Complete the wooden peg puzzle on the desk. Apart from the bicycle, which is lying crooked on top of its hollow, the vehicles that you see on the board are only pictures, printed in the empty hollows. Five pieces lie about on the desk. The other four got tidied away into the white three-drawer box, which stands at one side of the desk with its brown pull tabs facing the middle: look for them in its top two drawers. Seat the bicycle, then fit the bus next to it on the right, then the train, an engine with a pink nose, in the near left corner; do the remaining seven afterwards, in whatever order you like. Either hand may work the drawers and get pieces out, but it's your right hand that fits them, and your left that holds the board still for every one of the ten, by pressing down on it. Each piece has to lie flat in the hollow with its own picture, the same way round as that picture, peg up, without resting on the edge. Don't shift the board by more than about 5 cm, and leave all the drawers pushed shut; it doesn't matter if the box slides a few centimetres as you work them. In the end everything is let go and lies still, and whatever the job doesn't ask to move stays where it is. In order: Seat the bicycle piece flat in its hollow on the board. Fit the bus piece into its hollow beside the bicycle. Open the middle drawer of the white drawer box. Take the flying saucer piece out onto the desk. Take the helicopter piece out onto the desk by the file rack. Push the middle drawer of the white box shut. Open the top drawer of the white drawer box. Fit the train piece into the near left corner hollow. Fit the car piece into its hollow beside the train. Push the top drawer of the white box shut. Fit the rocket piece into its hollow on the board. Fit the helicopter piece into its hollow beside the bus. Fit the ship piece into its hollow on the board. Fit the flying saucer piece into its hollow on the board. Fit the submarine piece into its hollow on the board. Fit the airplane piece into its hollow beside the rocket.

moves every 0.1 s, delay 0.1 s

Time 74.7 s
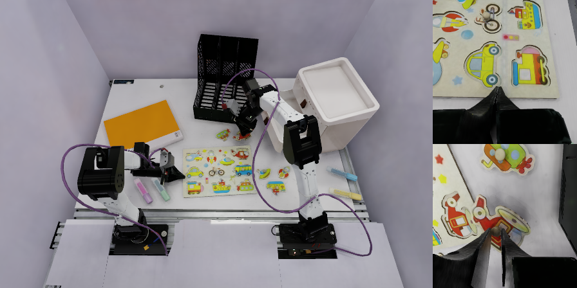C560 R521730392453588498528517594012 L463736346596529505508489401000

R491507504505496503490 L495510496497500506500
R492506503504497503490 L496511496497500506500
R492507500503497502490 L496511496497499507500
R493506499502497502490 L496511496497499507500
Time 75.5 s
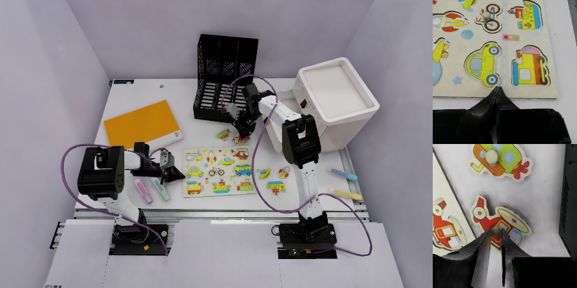C560 R520737393452588500527515595012 L463736346596529505508489401000

R494505499502497502490 L496510495497500506500
R494504498502497502490 L496510495497500506500
R494504498501497502490 L495511495497500506500
R494502498501497502490 L495511496497500506500
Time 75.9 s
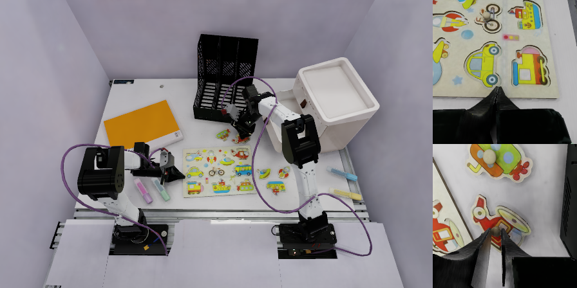C560 R520738393452588500527515595012 L463736346596529505508489401000

R494502498501497501490 L495511495497500507500
R494502498501497501490 L496511495497500507500
R494502498501497501490 L496511495497500506500
R495502498501497501490 L496510496497500506500
R495502498501497501490 L495510496497499506500
R495502498501497501490 L495510495497499506500
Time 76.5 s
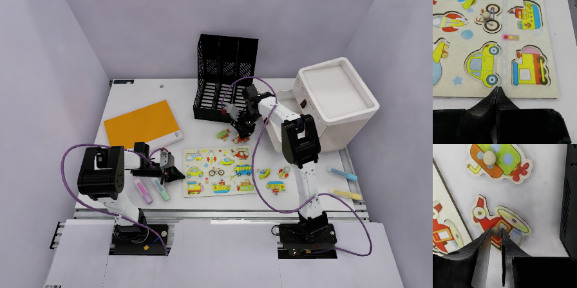C560 R520738393452588500526514595012 L463736346596529505508489401000

R496502497 L495510495497499506500
R497502497 L496510495497500506500
R499502497 L496511495497500506500
R499501497 L496511495497500506500
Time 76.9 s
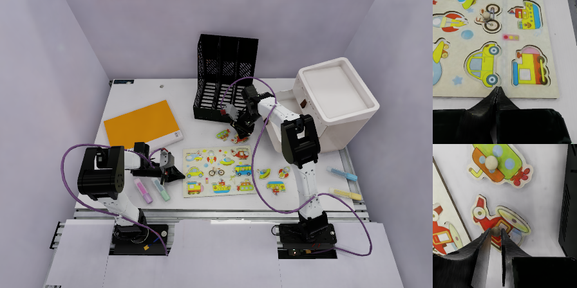C560 R519738394451587500525514596012 L463736346596529505508489401000

R499501497500500500524 L495511495497500507500
R499501497500500500524 L495511495497500507500
R499501497500500500521 L495511495497500506500
R502503503 L496510495497500506500
R503503504 L496510495497500506500
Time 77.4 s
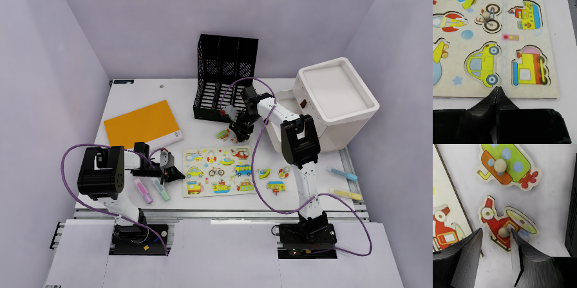C560 R518738392450586498524516596034 L463736346596529505508489401000

R503502504 L496510495497500506500
R503502504 L495510495496499506500
R503490504 L495510495497499506500
R503478504 L496511495497499506500
R503467504 L496511495497500506500
R503455504 L496511495497500506500
R509454505503498492500 L495511495497500507500
R517457505504495485500 L495511495497499507500
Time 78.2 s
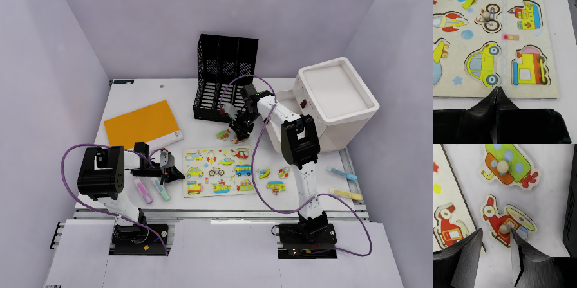C560 R518735392450587497523516596034 L463736346596529505508489401000

R524465502505492479500 L495511495497499506500
R529475498504491475500 L496510495497499506500
R534482494504491472500 L496510495497500506500
R536480496505490472500 L496510495497500506500
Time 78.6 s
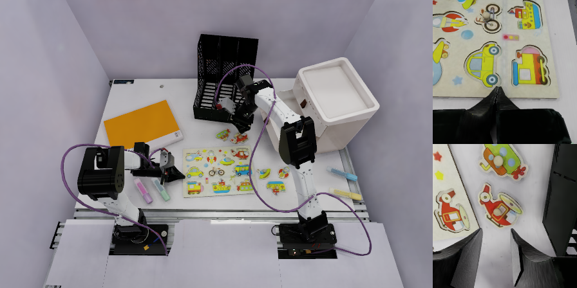C560 R519725395460592500517508598034 L463736346596529505508489401000

R536475498507490473505 L495510496497500506500
R535471502509489474505 L495510496497499506500
R535469502511489474500 L496511495497500506500
R535468503512488474500 L496511495497500506500
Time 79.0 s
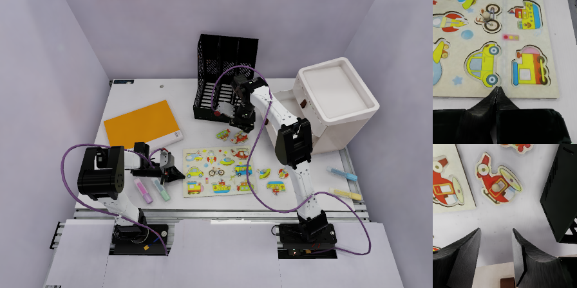C560 R526722393484599501505500600038 L463736346596529505508489401000

R534465504513488475500 L496511495496500507500
R534460504515488476500 L495511495497499507500
R535466503516487478500 L495511496497499506500
R534470504518487479500 L495510496497499506500
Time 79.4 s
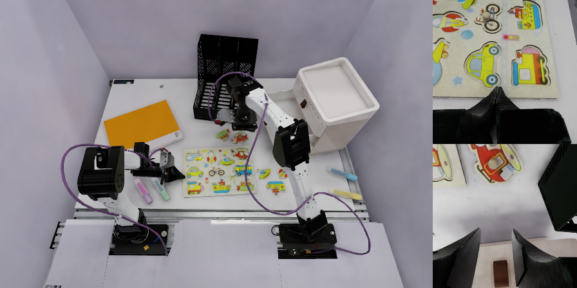C560 R532722393504600507490494599038 L463736346596529505508489401000

R537474511517491486500 L496510495497500506500
R539476518515495492500 L496510495497500506500
R547474523513499496500 L496510495497500506500
R555473523511501498500 L495510496497499506500
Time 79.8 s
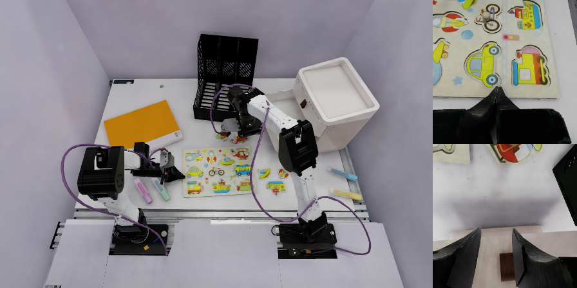C560 R538723391515598513477491597038 L463736346596529505508489401000

R550470520511502498500 L495511495497499506500
R550468518510502498500 L496511495497499506500
R549469517509501498500 L496511495497500507500
R543470515509501498500 L496511495497500507500
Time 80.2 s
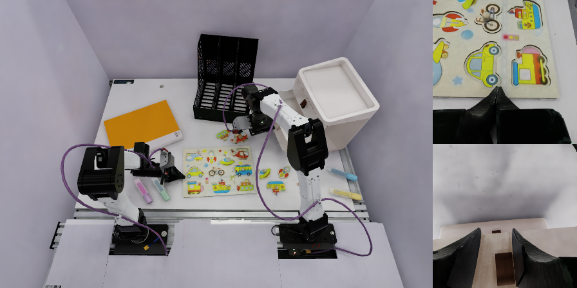C560 R549723395515598515476489597038 L463736346596529505508489401000

R550471514508502498500 L495511496497499507500
R553471514508502497500 L495510496497499506500
R545472512507502498500 L495510496497499506500
R549472512507502497500 L495510496497499506500
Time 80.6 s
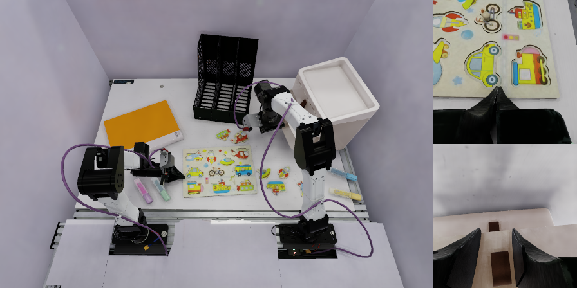C560 R561723398515597516476487596038 L463736346596529505508489401000

R550472511507501497500 L496510495497500506500
R547472510507501497500 L496510495497500506500
R545471509507502497500 L496510495497500506500
R540471508507502497500 L495510496497499506500
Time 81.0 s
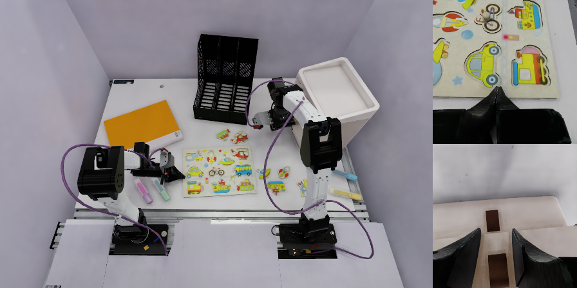C560 R571723401515597517476487596038 L463736346596529505508489401000

R536471507507502498500 L495511496497499506500
R528472506507502498500 L495511495497500507500
R523472504507502497500 L496511495497500507500
R508470501507502497500 L496511495497500506500
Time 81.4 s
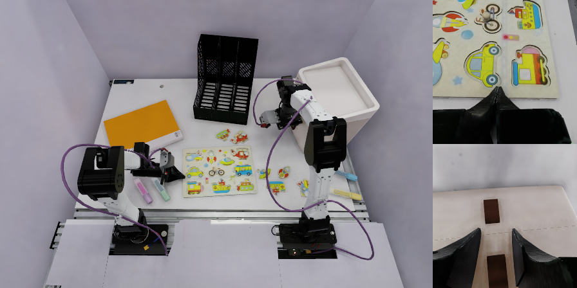C560 R578723402514598517476487596038 L463736346596529505508489401000

R497469499507503497500 L496510495497499506500
R488469496507503497500 L495510496497499506500
R481468495507504497500 L495510496497499506500
R484446494509504498505 L495510496497500506500
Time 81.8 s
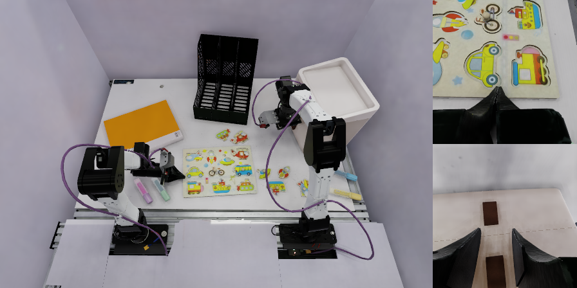C560 R575723402514597517474487596038 L463736346596529505508489401000

R492425494510505498505 L496510495497500506500
R505425496510506498507 L496510495497500506500
R508415498512506499500 L496511496497500507500
R508416492511506498500 L495511495497499507500
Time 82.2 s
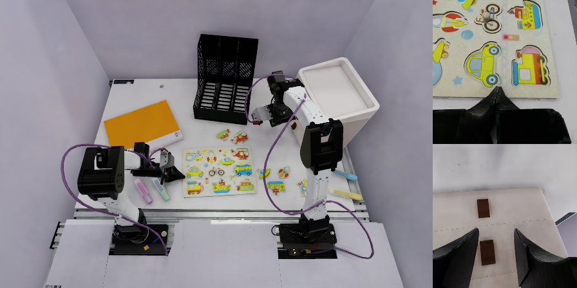C560 R568715403513597520472484595043 L463736346596529505508489401000

R505418490510505498500 L495510495497499506500
R503418488510505498500 L495510496497499506500
R506437486507505498500 L496510495497500506500
R510454485505506498500 L496510495497500506500
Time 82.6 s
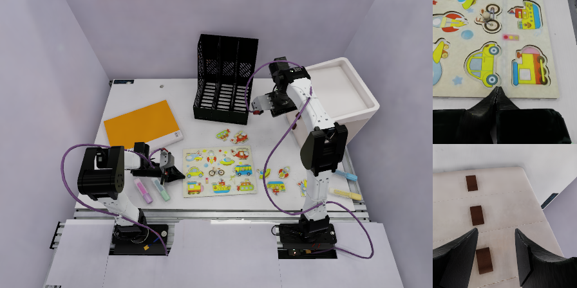C560 R566696404511595529472475593046 L463736346596529505508489401000

R514471486503506497500 L496510495497500506500
R514476487503506497500 L495510495497499506500
R513475491504506498500 L495511495497499507500
R513475492505506498500 L496511495497499506500
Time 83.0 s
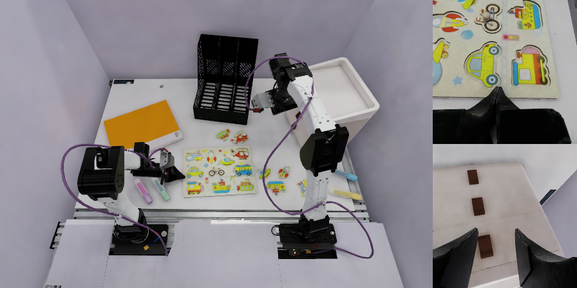C560 R565693403512595529472476593046 L463736346596529505508489401000

R512475493505505498500 L496510495497500506500
R509477496506504499500 L496510495497500506500
R506483498505503500500 L495510495497500506500
R503493500 L495511496497499506500
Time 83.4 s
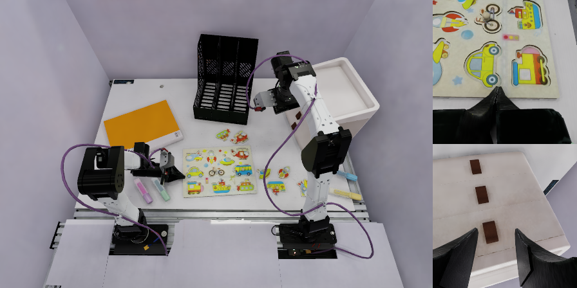C560 R568687400515594531475473593046 L463736346596529505508489401000

R501502502 L495510495497500506500
R500506503 L496511495496500507500
R500506503 L496511495496500507500
R500506503 L496511496497500507500
R500506503 L495510496496499506500
R500506503 L495510496496499506500
R500506503 L495510496496499506500
R500506502 L496510496497499506500
R500505502 L495510496497499506500
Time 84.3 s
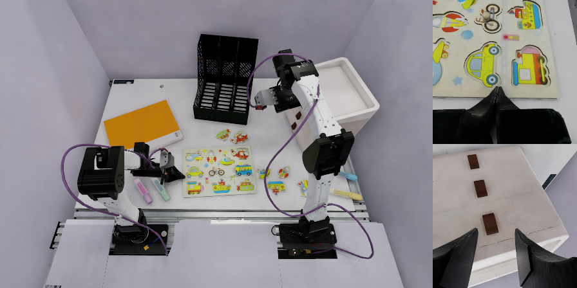C560 R568685400515593533476471593046 L463736346596529505508489401000

R499504502 L495510495497500506500
R499502501 L495510496497500506500
R499502501 L496510495496500506500
L496510496497499507500
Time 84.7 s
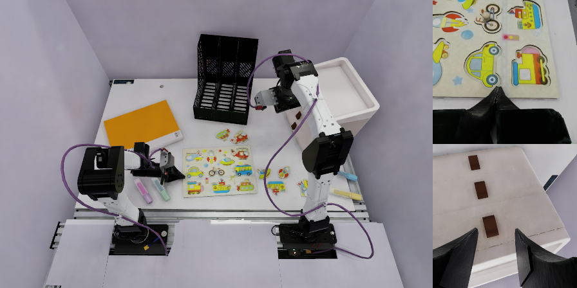C560 R568687400515594532476472593046 L463736346596529505508490401000

L496511496497499507500
L495511496497499506500
L495510496497499506500
L495510496497499506500
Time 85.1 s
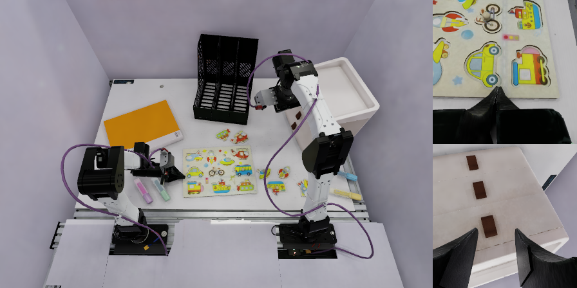C560 R568686401515593533476471593046 L463736346596529505508489401000

L496510495497500506500
R507513500 L496510495497500506500
R514524501 L496510495497500506500
R521528502499501500495 L495511495497500506500
R523515505503500500495 L495511495497500507500
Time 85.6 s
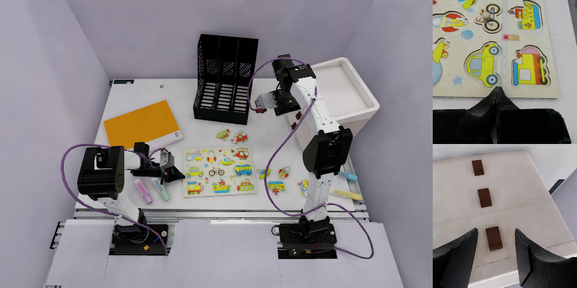C560 R570692401516594529477475594046 L463736346596529505508489401000

R519496509507499501500 L495511495497500507500
R516488508508498501500 L496510495497500506500
R509483506507497501500 L496510495497500506500
R503483502505497501500 L496510495497500506500
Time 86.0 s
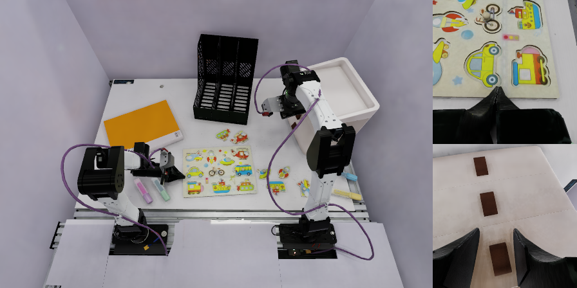C560 R577701402517595527479477595042 L463736346596529505508489401000

R500484500504497500500 L495510495497500506500
R500484499504498500500 L495510495497499506500
R500484499504498500460 L495510495497500506500
R500484499504498500460 L496511495497500507500
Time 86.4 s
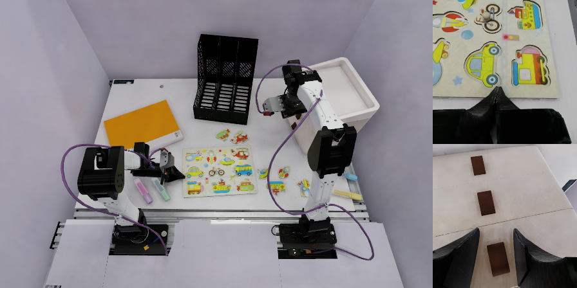C560 R578700403516595528478476594034 L463736346596529505508489401000

R500485498504499500473 L496511495496500507500
R500486498504499500477 L496511495496500506500
R501487498504500500477 L495510496496499506500
R501487500504500500477 L495510496496499506500
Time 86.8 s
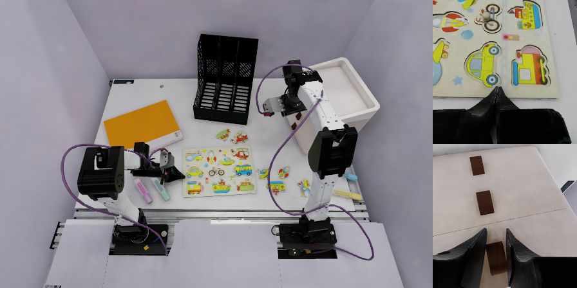C560 R578700402515595528476476594023 L463736346596529505508489401000

R493488500504501499490 L495510496496499506500
R486489500504502499490 L496510495497500506500
R472490498504502498490 L496510495497500506500
R461491496504502498490 L496510495497500506500
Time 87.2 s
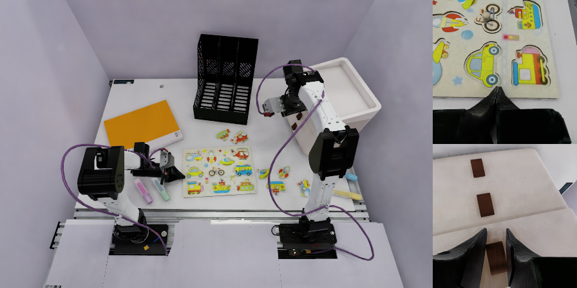C560 R576699401513595528476475594023 L463736346596529505508489401000

R464491497504502498490 L495511495496499506500
R463490497504502498490 L495511495496499507500
R463490498504503498490 L495511495496499507500
R469489500504503498490 L496510495497500506500
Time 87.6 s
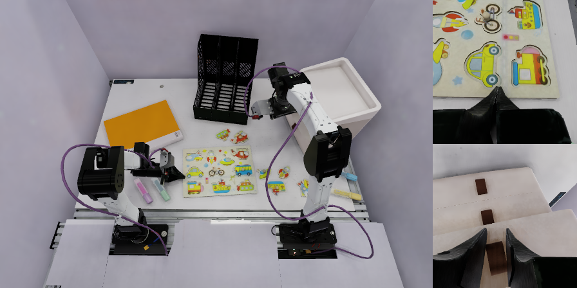C560 R565699398512595528475476594023 L463736346596529505508489401000

R464491500504504497490 L496510496497500506500
R463495502504504496490 L496510496497500506500
R470498505504504496490 L495510495496499506500
R466502506504504495490 L495510496496499506500
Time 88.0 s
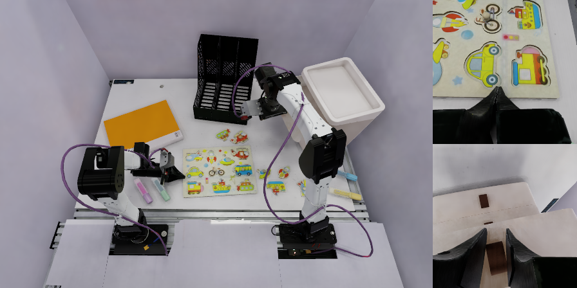C560 R553696395509595529476474594023 L463736346596529505508489401000

R465505507504504494490 L495510495496499506500
R470506509504504493490 L496510495497500506500
R480506510504503493490 L496510495497500506500
R489505510504503494490 L496511495496500506500
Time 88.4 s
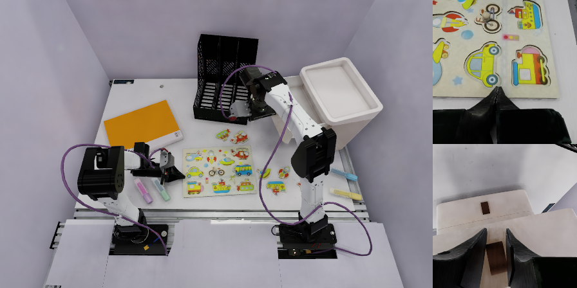C560 R544696393510595528476475594023 L463736346596529505508489401000

R495502511504503495518 L495511495496499507500
R497502512504503495518 L495511495496499507500
R497502512504503495518 L495510495496499506500
R496511507500502496500 L496510496497500506500
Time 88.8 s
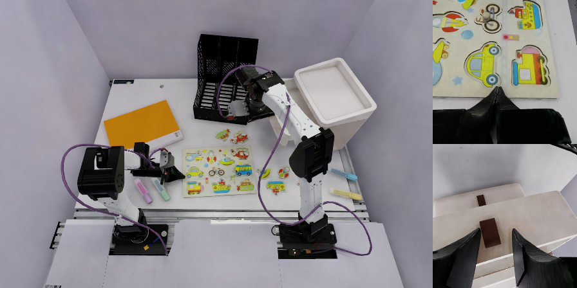C560 R543693395513594533477471593039 L463736346596529505508489401000

R494517504497501497500 L496510495497500506500
R494519503496500498500 L496510495497500506500
R495518502496500500500 L495510495496499506500
R491507499497500501500 L495510496496499506500
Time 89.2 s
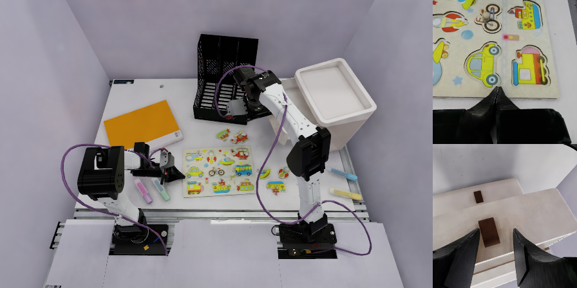C560 R543693396517593534477470593041 L463736346596529505508489401000

R487494497 L496510495496500506500
R487480493501505507500 L496511495497500506500
R490470489503510512500 L496510495496500507500
R497465485504515517500 L495511495496499507500
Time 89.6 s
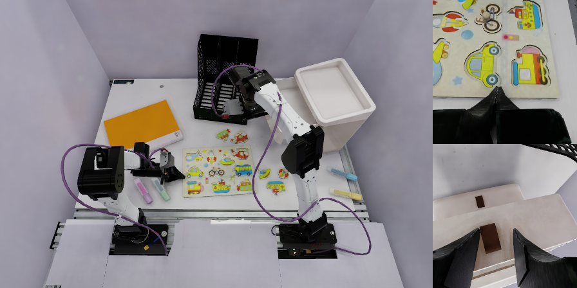C560 R539694397516593533480470593041 L463736346596529505508489401000

R501466482504518519500 L495510496496499506500
R506472479501519520500 L495510496497499506500
R509472478500519521500 L496510496497500506500
R514470481501521522500 L496510495497500506500
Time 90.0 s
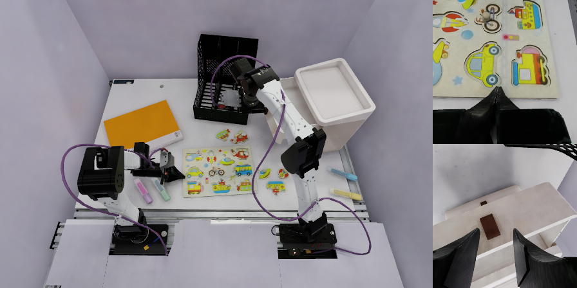C560 R536689396507593536498464593041 L463736346596529505508489401000

R518468483501522523500 L496510495497500506500
R519471484500522523500 L495510495496499506500
R518475485499521523500 L495510495496499506500
R517477486499521523505 L495511495496499507500
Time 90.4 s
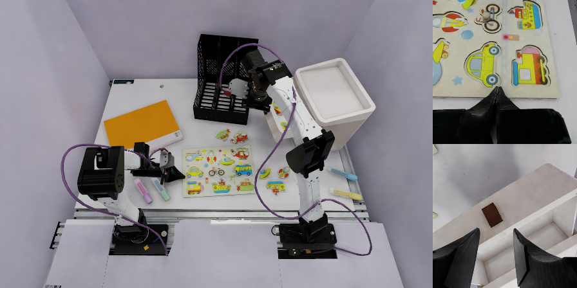C560 R539685395500593537521464591041 L463736346596529505508489401000

R516477487499521523505 L496511495497500507500
R515477489499521523509 L496510495497500506500
R514478491500521523506 L496510495497499506500
R513478493501522522509 L495510496496499506500
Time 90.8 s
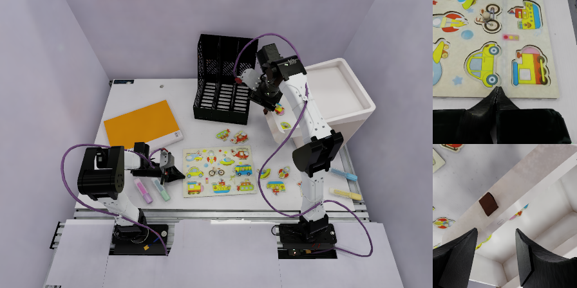C560 R544683395492593536545471584047 L463736346596529505508489401000

R513477494502522521506 L495510496497499506500
R513477496502522520509 L495510496497499506500
R513479497502522520506 L496510495497500506500
R514482499502522519509 L496511495497500506500
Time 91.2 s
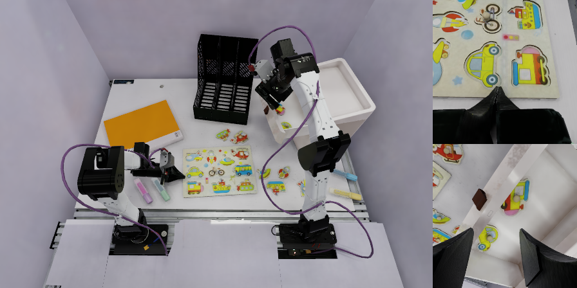C560 R548681396485591539567480572057 L463736346596529505508489401000

R514482501503523518506 L496510495497500506500
R515481502503523516510 L495510495497499507500
R516481503503523514506 L495511495496499507500
R516479502505522513509 L495511495496499506500
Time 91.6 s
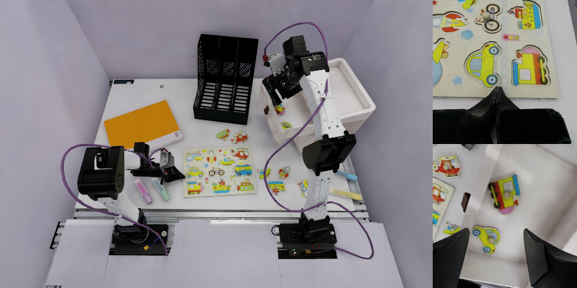C560 R554680399484589543585491552069 L463736346596529505508489401000

R515477503507521512506 L496510495497500506500
R513478502508518510505 L496510495497500506500
R512482499508515508506 L496510495497500506500
R512485497508512506506 L495510495496499506500
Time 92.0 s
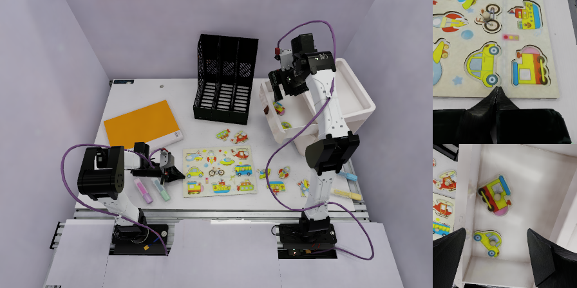C560 R557679401485586548594497534077 L463736346596529505508489401000

R513487497508511505500 L495510495497499506500
R513488499509511504500 L496511495496500506500
R513489500509510504500 L496511495496500506500
R512489500508509503500 L496511495496500507500
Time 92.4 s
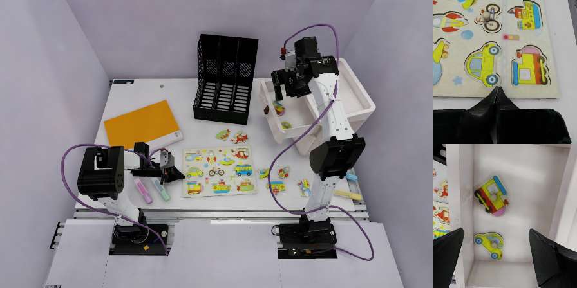C560 R559680401487585552597499525081 L463736346596529505508489401000

R510486500508506503500 L495511495497499507500
R508484499507504502500 L495510495497499506500
R507485497505503502500 L495510496497499506500
R507485495504502501500 L496510495497500506500
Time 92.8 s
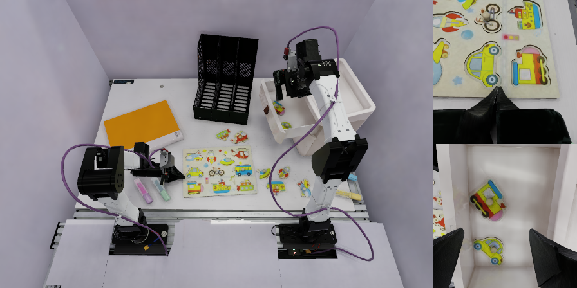C560 R560680403489583555598500520081 L463736346596529505508489401000

R507486494504502501500 L496510495497500506500
R506487494504501501500 L496510495497500506500
R504490495503500501500 L495510495497499506500
R501496498 L495510496497499506500
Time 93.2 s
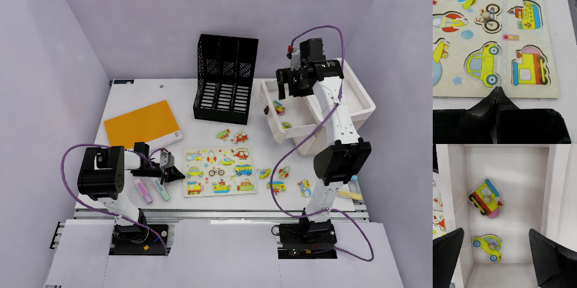C560 R562677401490580558598500518081 L463736346596529505508489401000

R499503501 L495511495496500507500
R498507502 L496511495496500507500
R498507501 L496510495496500506500
R498507501 L495510496497499506500
R498507501 L495510496497499506500
